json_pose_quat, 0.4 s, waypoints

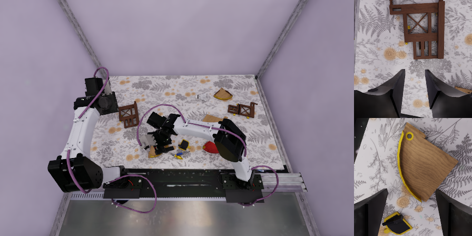R 174 109 62, -20 42 -88, 89 46 2, 75. L 321 356 203, 60 13 -79, 21 -98 0, 31. Camera -121 10 858, 51 2 -86, 1 -100 -2
{"right": {"position": [0.174, 0.109, 0.062], "rotation": [0.201, -0.501, -0.831, -0.132], "gripper": 0.075}, "left": {"position": [0.321, 0.356, 0.203], "rotation": [0.034, -0.940, -0.102, -0.325], "gripper": 0.031}}

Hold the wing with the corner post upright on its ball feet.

{"right": {"position": [0.294, 0.036, 0.131], "rotation": [0.122, -0.589, -0.790, -0.120], "gripper": 0.076}, "left": {"position": [0.404, 0.300, 0.100], "rotation": [0.049, -0.897, -0.121, -0.422], "gripper": 0.032}}
